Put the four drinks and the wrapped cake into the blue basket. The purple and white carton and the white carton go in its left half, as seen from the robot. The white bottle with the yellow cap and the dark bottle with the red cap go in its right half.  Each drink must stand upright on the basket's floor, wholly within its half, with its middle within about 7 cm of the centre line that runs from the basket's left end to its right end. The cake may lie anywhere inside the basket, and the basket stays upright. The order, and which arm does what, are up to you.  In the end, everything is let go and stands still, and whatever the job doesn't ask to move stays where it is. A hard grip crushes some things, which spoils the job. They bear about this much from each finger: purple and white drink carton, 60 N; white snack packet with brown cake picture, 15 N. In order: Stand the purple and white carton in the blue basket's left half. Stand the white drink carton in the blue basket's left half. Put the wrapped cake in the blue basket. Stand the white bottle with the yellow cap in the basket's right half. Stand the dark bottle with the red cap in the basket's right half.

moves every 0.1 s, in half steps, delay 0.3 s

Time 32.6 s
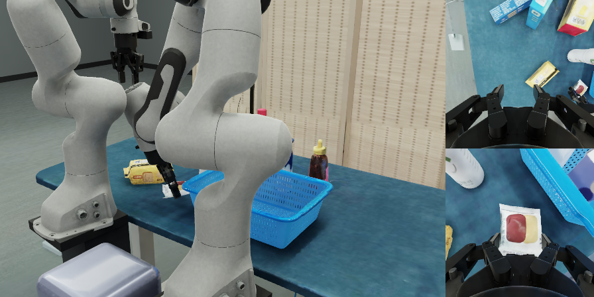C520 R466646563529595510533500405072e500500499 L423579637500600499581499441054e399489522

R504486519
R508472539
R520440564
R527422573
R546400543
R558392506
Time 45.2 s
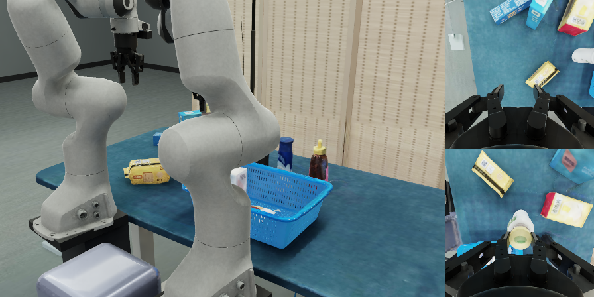C520 R490592604500600500562500578037e489495488 L423579637500600499581499441054e399489522

R550424405500514500490
R558460383500516500490
R560476382500516500490
R561490380500518500490e623512382
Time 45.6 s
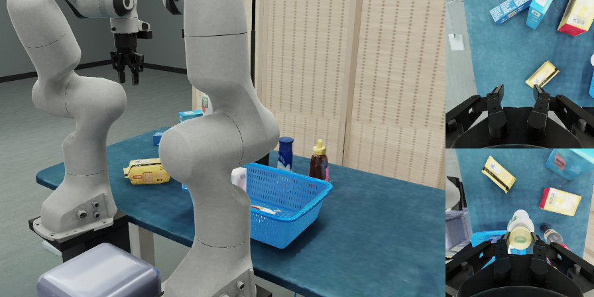C520 R495572595500600500566500575037e499490476 L423579637500600499581499441054e399489522

R561496380500520500490e615528379
R559502379502520500490
R561500380502520498490
R560506382502520498490
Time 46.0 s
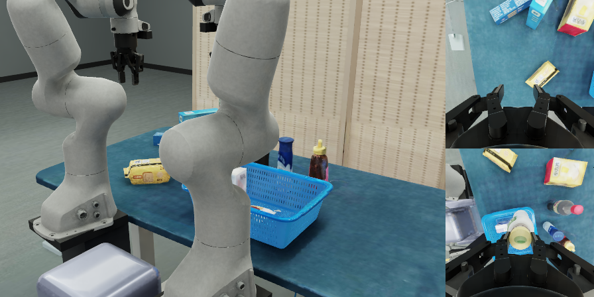C520 R509567570500600499576501565037e520489452 L423579637500600499581499441054e399489522

R558512381502520498490e543568374
R558528383502518498490e535578377
R556540387502516500490
R548572404502514500490
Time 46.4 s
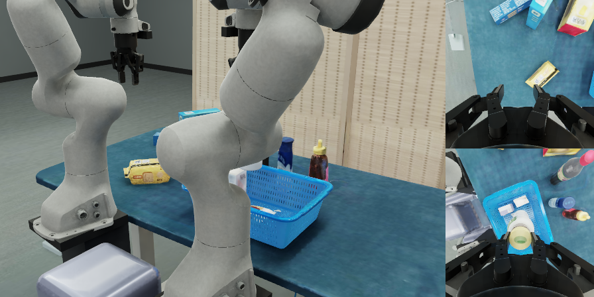C520 R522568545500600499585501552037e534499426 L423579637500600499581499441054e399489522

R542592420502512498490
R521604456e495544451
R510600481e510528479
R502570502
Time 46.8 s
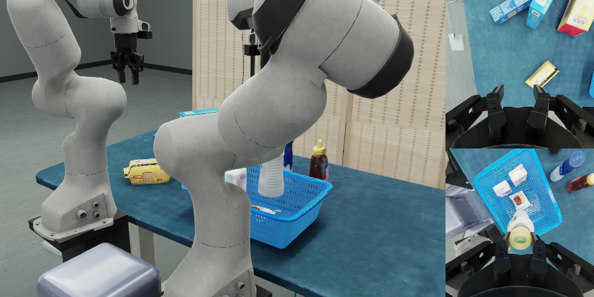C520 R534579522500600499591500541037e537514404 L423579637500600499581499441054e399489522

R500546504
R501524506
R502524504
R500516502
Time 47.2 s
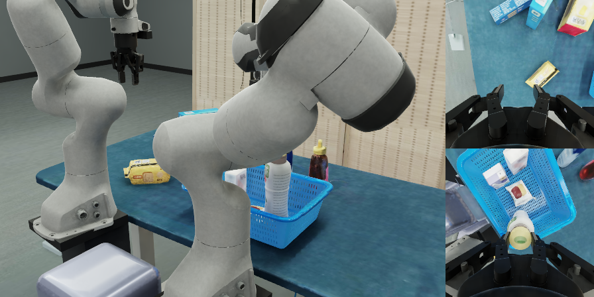C520 R536597517500600500592500540037e537520398 L423579637500600499581499441054e399489522

R500504502e506504501
R502496502e506504501
R500496502
hold
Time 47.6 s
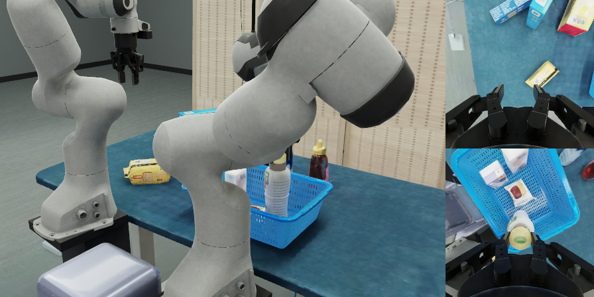C520 R536602518500600500592500540037e537519399 L423579637500600499581499441054e399489522

hold
hold
hold
hold
hold
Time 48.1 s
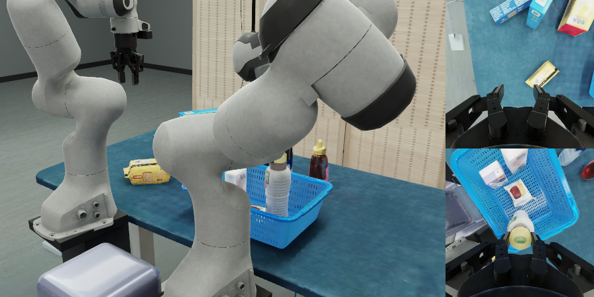C520 R536601518500600500592500540037e537520399 L423579637500600499581499441054e399489522

R498500500500500500530
R498502500500500500530
R500500500500500500530
R498498498498500500522
R500478502498500500513
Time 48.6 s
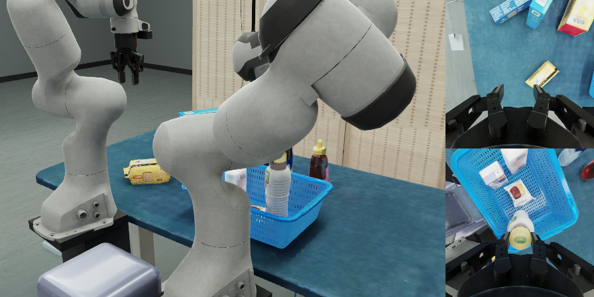C520 R536601518500600500591500540041e537520399 L423579637500600499581499441054e399489522

R499456506e518510502
R499436544e536486540
R496432576
R496444616
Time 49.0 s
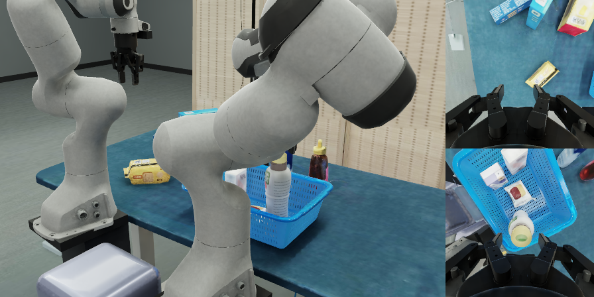C520 R536598519501600500592499540067e538518401 L423579637500600499581499441054e399489522

R497460630
R500478635500502502500
R502484633500504502500
R502488633
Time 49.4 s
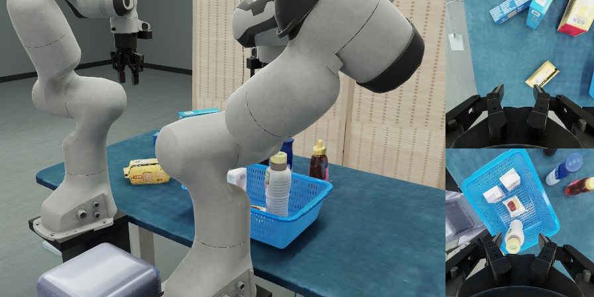C520 R535585536501600500591499541067e544510416 L423579637500600499581499441054e399489522

R502490637e471460646
R502492639498502500500e457470644
R504494637
R508498621498502500500
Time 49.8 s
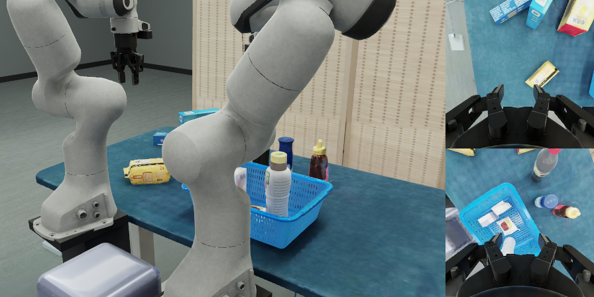C520 R534581564500600501592500539067e541498445 L423579637500600499581499441054e399489522

R506500581
R508504575
R512504558
R506508577
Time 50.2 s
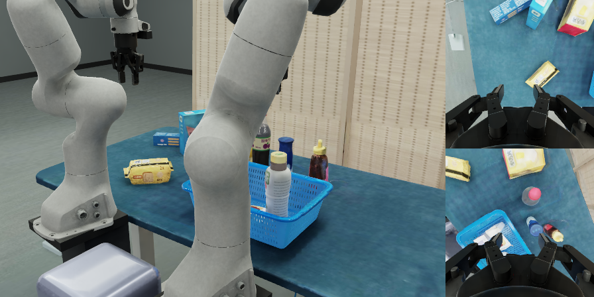C520 R533578590500600501593500538067e532495471 L423579637500600499581499441054e399489522

R505512587498502498500
R507528571
R511538533
R516518502
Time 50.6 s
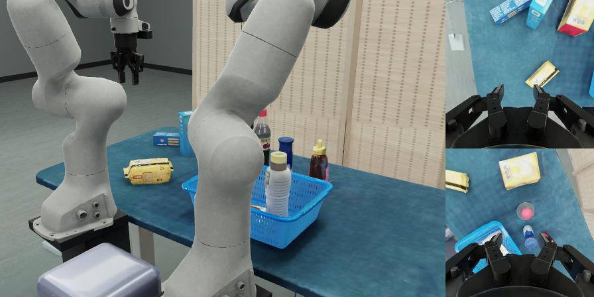C520 R533579607499600501593500538067e536501485 L423579637500600499581499441054e399489522

R508502501
R504500498
R506502499
R508502497
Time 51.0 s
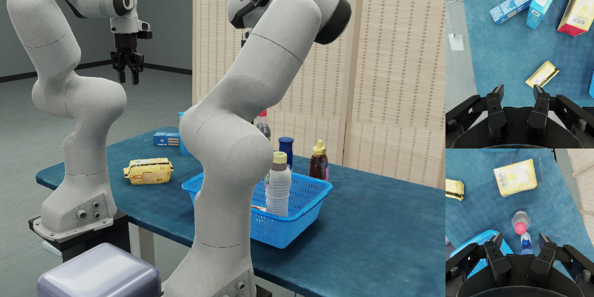C520 R533584612499600500593501537067e539507493 L423579637500600499581499441054e399489522

R506502499
hold
hold
hold
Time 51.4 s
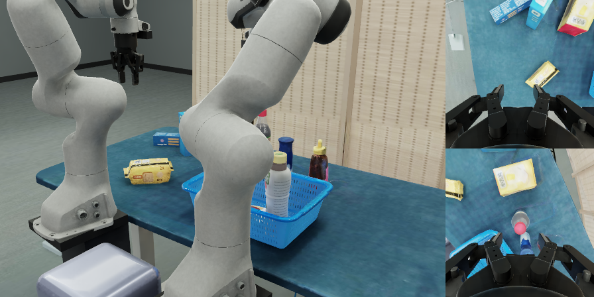C520 R534584612499600500593501537067e539507493 L423579637500600499581499441054e399489522

R498526500500500500495
R496550500500500500495
R496566500
R498560504
R500542504
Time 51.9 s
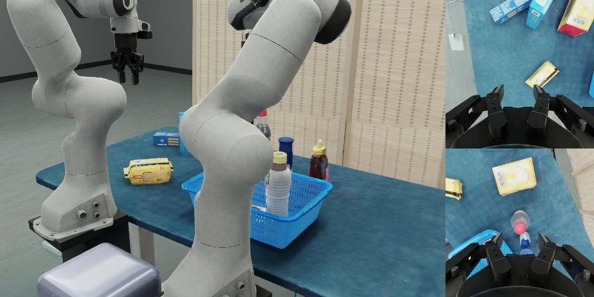C520 R534587611500600499593500537064e539507493 L423579637500600499581499441054e399489522

R498532504
R500516502
R500504502
hold
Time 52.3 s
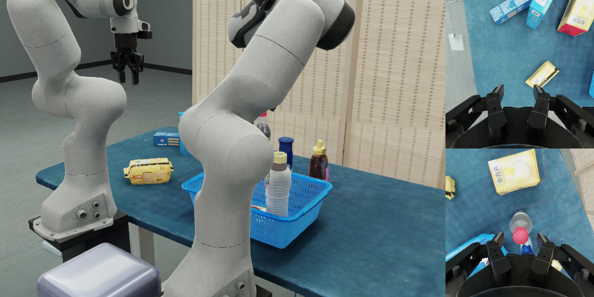C520 R533598611500600499593501537062e542510494 L423579637500600499581499441054e399489522

hold
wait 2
R500502500500500500460
R500502500500500500460
R500504500500500500460
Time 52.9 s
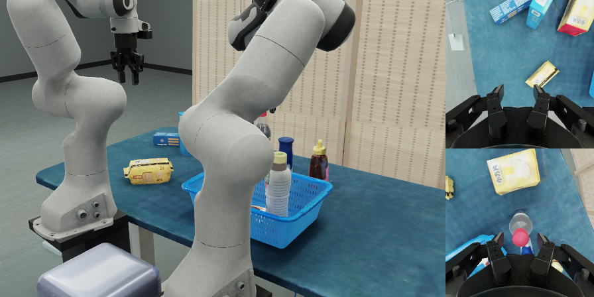C520 R533599611500600500593500537062e542510494 L423579637500600499581499441054e399489522

R500504500500500500460
R500502500500500500461
R500498500500500500470
R500492500500500500473
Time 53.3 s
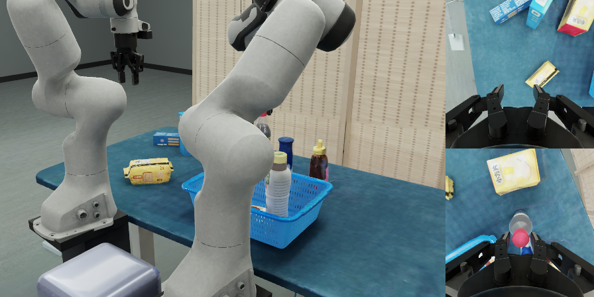C520 R533599611500600499593501537035e542510494 L423579637500600499581499441054e399489522

R500484500500500500473
R500464500500500500473
R500448500
R500450500
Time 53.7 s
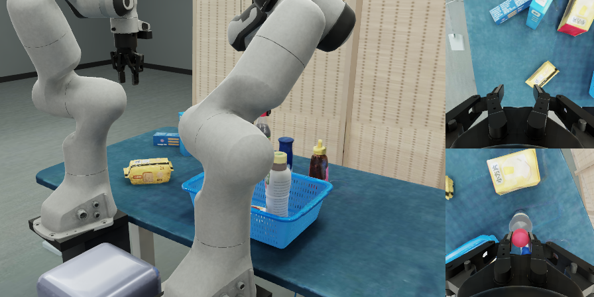C520 R533599611500600499593501537028e542510494 L423579637500600499581499441054e399489522

R500464498
R500484500
R502490500
R500492500
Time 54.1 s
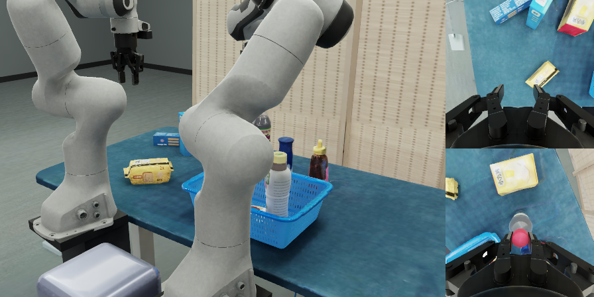C520 R533592611500600499593500537028e541509493 L423579637500600499581499441054e399489522

R500494500
R500494500
R500494500
R500494500
R500496498
hold
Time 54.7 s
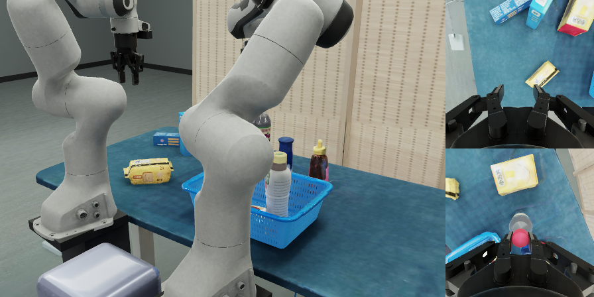C520 R533591611500600499593501537028e541509493 L423579637500600499581499441054e399489522

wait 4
R500476500
R500452500
R497408486
R495384473
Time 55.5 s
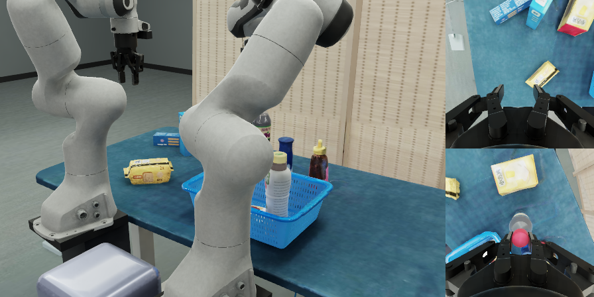C520 R533590611500600499593501537028e540508493 L423579637500600499581499441054e399489522

R487392432
R478414403e415422403
R482456402502498500490e410428398
R486492420502498498490
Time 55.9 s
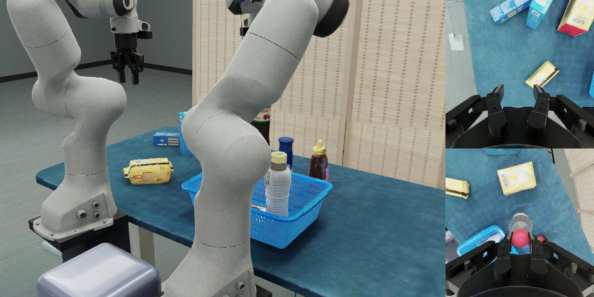C520 R532571607500600500593500537028e535502487 L423579637500600499581499441054e399489522

R489506427502500502490
R494502425
R502494398e598522391
R511490372504498498490
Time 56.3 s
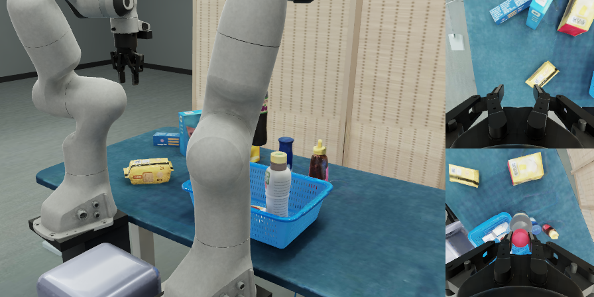C520 R528563590501600499592500538028e523491470 L423579637500600499581499441054e399489522

R539498357
R558502367502498498490
R572512385
R576522389
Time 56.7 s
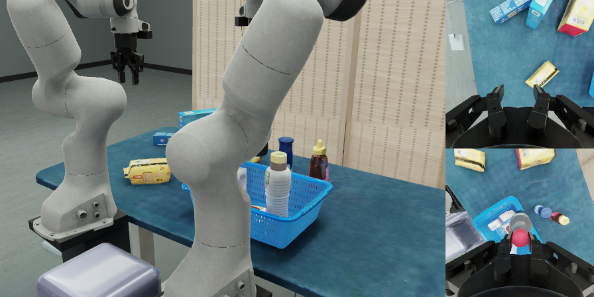C520 R529563567500600499592501539028e537495449 L423579637500600499581499441054e399489522

R563566412504498500490e534568403
R549598433e530564425
R523616470
R513610491
